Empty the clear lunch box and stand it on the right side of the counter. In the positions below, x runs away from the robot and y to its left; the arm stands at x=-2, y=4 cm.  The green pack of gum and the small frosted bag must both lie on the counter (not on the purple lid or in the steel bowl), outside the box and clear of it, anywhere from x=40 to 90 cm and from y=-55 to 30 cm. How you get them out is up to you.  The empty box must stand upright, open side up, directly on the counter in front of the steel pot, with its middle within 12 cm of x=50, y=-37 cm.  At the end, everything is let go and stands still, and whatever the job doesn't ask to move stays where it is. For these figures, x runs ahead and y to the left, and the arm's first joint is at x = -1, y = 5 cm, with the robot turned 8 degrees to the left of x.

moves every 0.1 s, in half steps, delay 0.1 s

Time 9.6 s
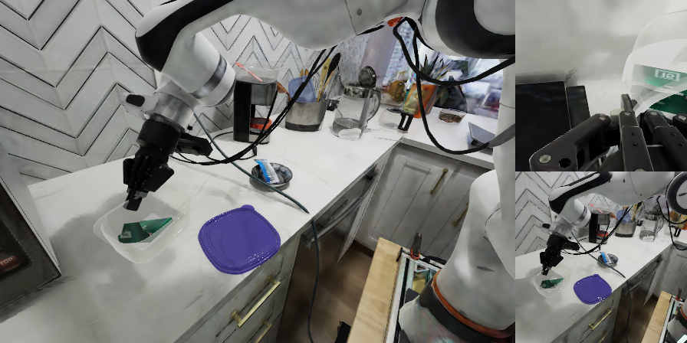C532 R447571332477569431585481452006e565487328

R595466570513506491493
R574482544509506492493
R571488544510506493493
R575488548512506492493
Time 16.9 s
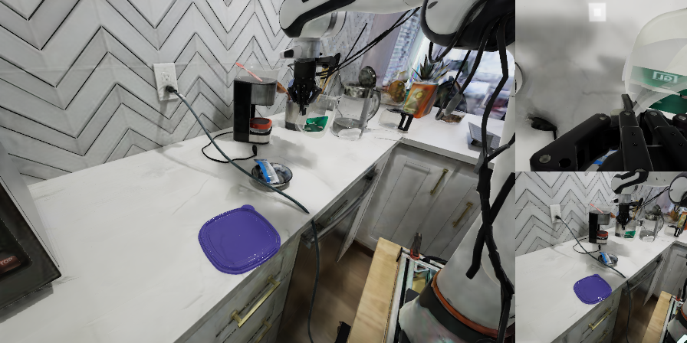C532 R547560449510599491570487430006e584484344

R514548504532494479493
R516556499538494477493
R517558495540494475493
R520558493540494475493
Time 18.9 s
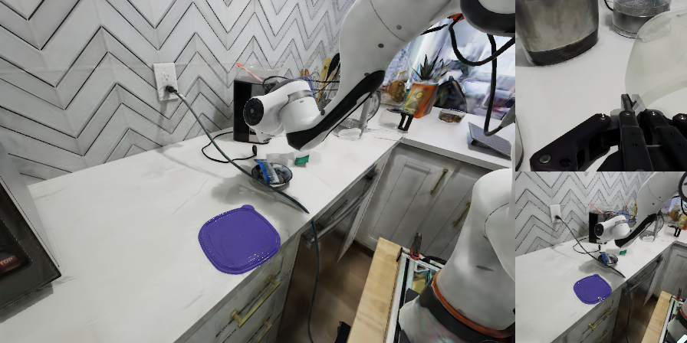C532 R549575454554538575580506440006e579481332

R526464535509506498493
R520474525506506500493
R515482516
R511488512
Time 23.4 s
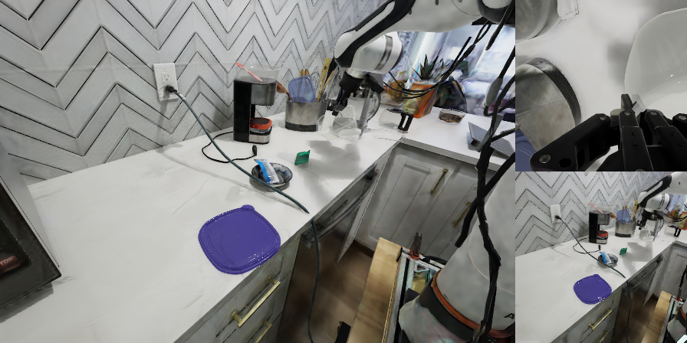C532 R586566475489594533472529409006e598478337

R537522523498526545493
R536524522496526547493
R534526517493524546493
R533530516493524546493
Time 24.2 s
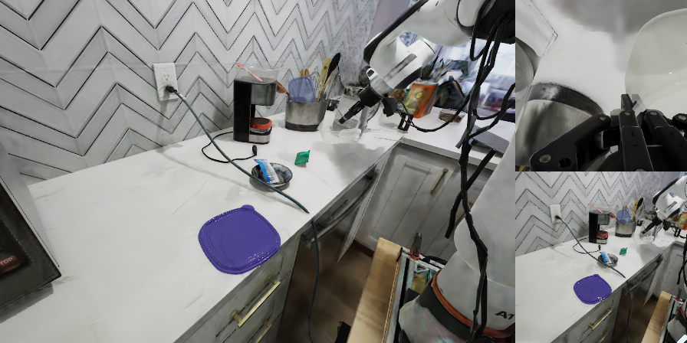C532 R595575478455582535442503419006e601481345

R525546507493524544493
R519536507497518532493
R515532505499514523493
R508526503499510517493
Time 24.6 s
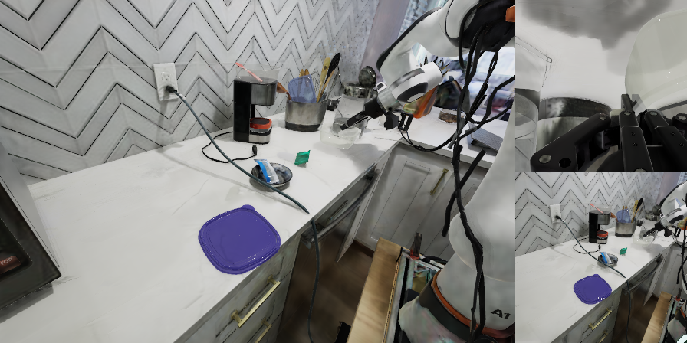C532 R598582478443573538435487425006e603484350

R506522500499508514493
R507522499499508511493
R510520499500508508493
R511516498501506507493
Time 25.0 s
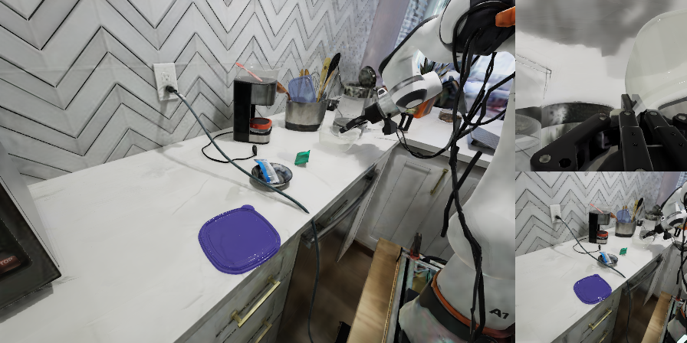C532 R598585479440570539433483427006e603486353

R510516496500504506493
R509518495501504504493
R509516495
R507512496
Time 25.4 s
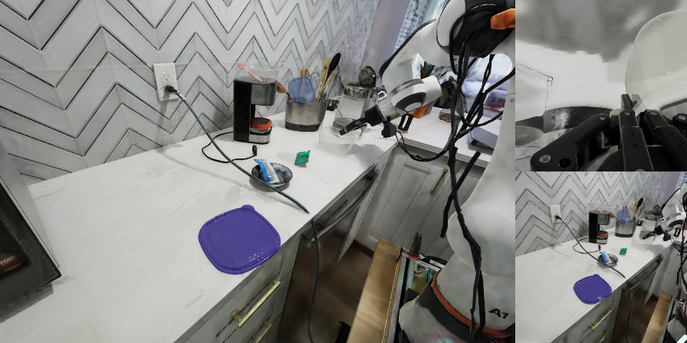C532 R598587479439569539433482428006e603486354

R510508496
R510504496
R510502496
R510502496
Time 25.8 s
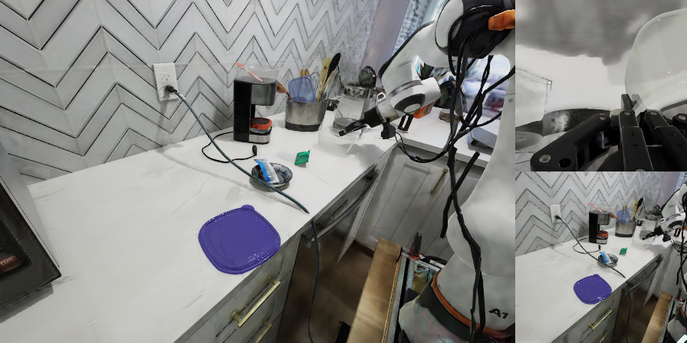C532 R598588479439569539433481428006e603487355

R510502496
R507502496
R503500497
hold
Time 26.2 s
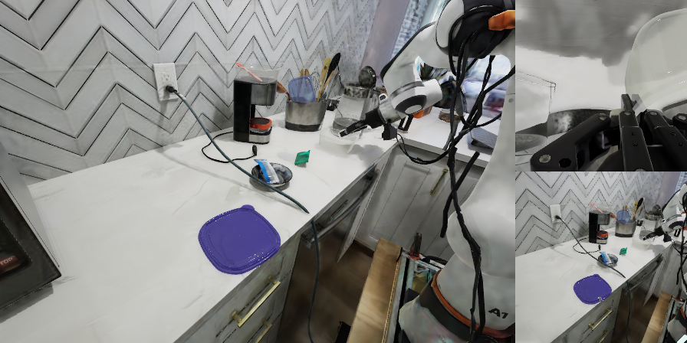C532 R599589479439568540432481429006e603487355

hold
hold
R499498499500500500529
R499498499500500500529
R500498497500500500527
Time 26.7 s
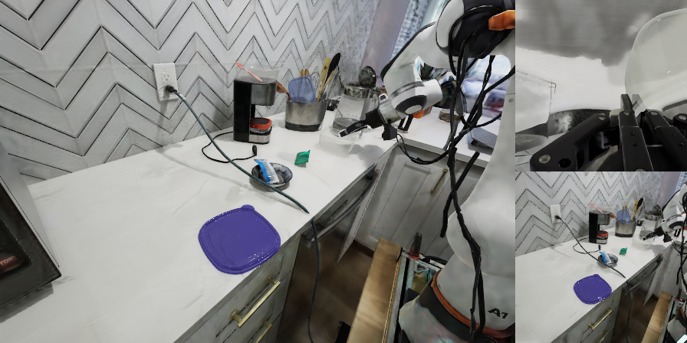C532 R599589479439568540432481429011e603487355

R499498499500500500518
R499498499500500500509
hold
hold
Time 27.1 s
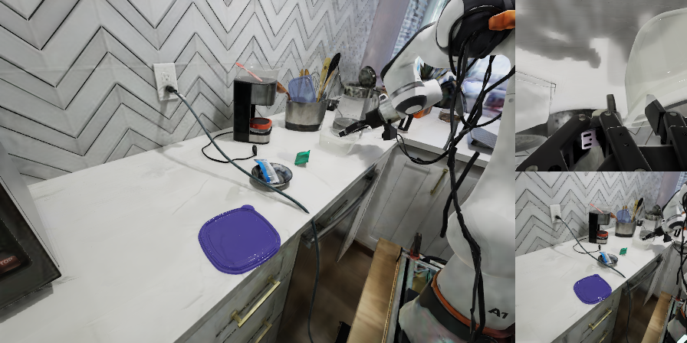C532 R599589478439568540432481429034e604487354

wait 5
R503480497
R507458496
R512424487499494496510
R516400475498486491510
R513402464498474486517
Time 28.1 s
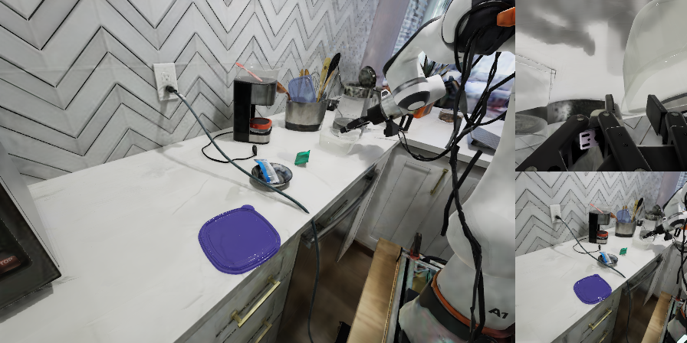C532 R600583478439568541433483428040e604485352

R509414459500466482509
R509434459500462479517
R508448461498458477509
R509454462499456474517
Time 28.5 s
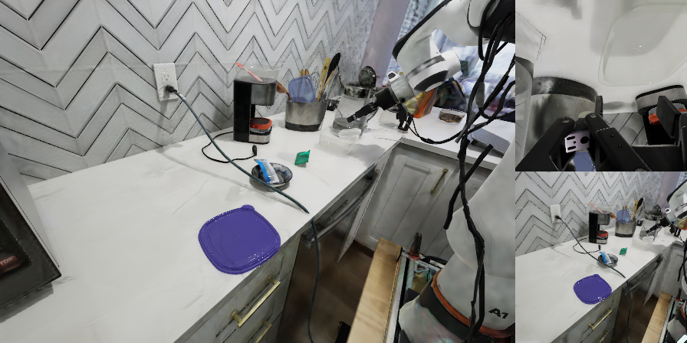C532 R601569472438572533444490418059e606481344

R512456465500454473509
R513454467500454473518
R515452465500454473510
R516458473500460476513
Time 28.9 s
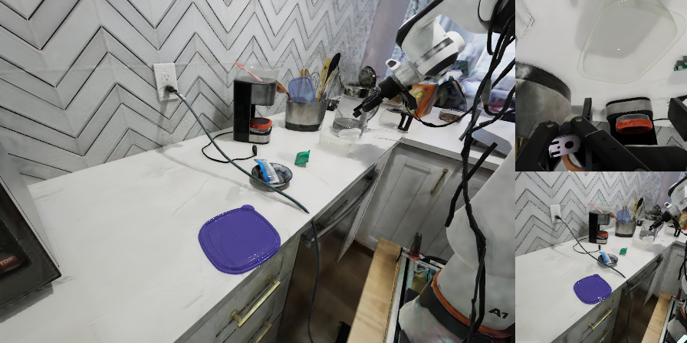C532 R601562466441578521463497407079e607479341

R517466477500468479500
R515480487498480483500
R515494492496488487500
R514500498495492491500
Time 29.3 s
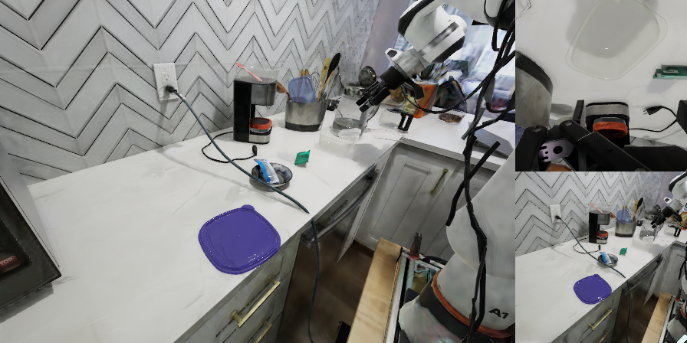C532 R601556463444582514477501403087e607479340

R514504498496494493500
R516504499495496494500
R517504501495498494500
R514502504495498494500
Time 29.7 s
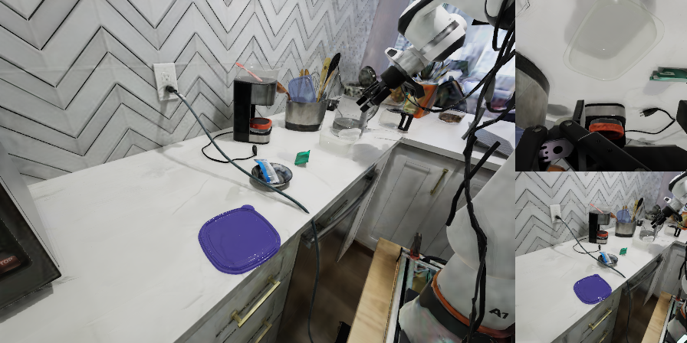C532 R601556462445582513479501402087e607479340

R509504508
R504506507
R501506507
R500504503
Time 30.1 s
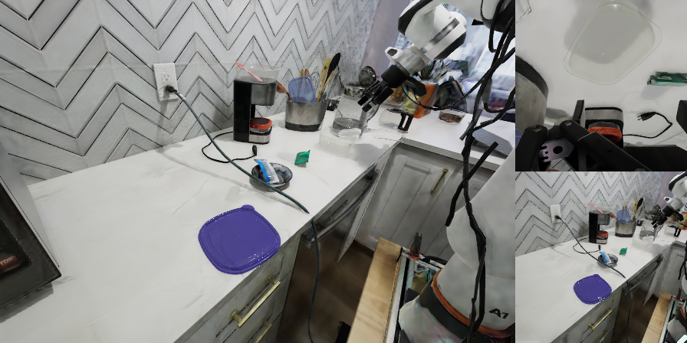C532 R603556462446584511481500402087e607479341

hold
hold
R499496499
R500496497
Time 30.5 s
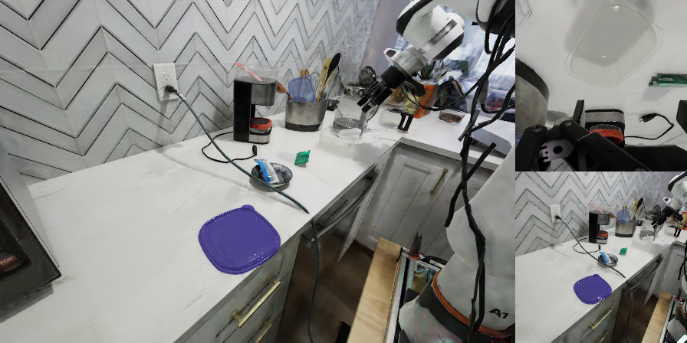C532 R603557463447584511480500402087e607480342

R500498497
hold
R497498497
R497498497
R497498497
R497498497
R497498497
R497498497
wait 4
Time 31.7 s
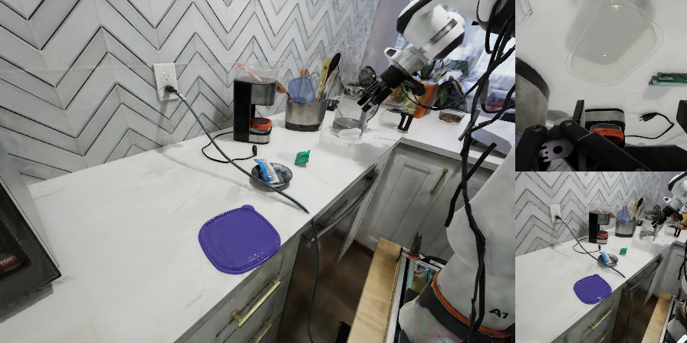C532 R603556463447584511480500402087e607479342

hold
hold
hold
hold
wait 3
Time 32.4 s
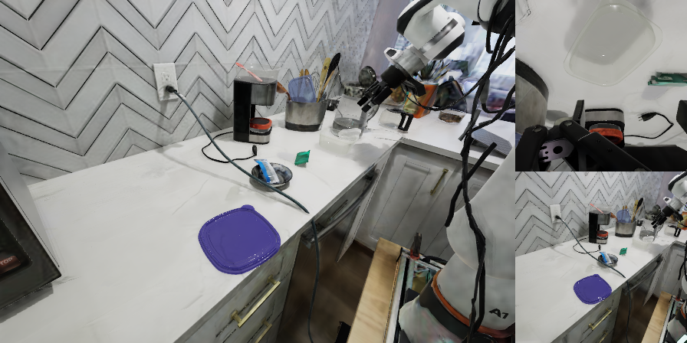C532 R602556463447584511480499402087e607479342

hold
hold
hold
hold
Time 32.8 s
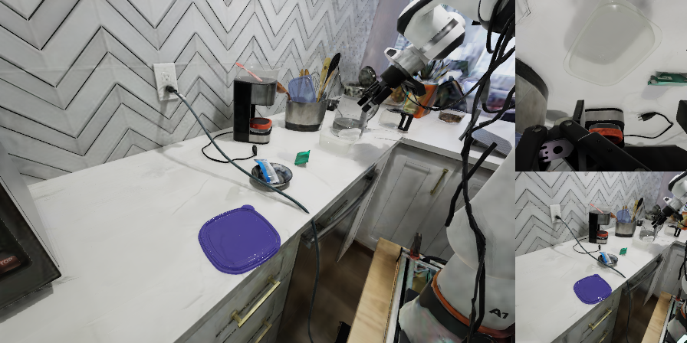C532 R602556462447584511480499402087e607479341

hold
hold
hold
hold
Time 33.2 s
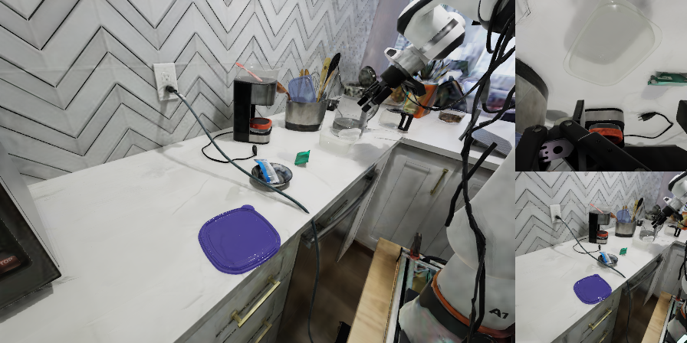C532 R602556462447584511480499402087e607479341

done
